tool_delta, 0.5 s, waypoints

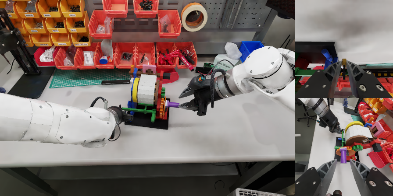R 131 492 425, -61 74 28, 14 -26 96, 34. L -123 622 478, 7 70 71, -99 -2 12, 11. Camera 672, 0 74 67, 100 0 0

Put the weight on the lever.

R500499500500500500501 L500496500500501501489
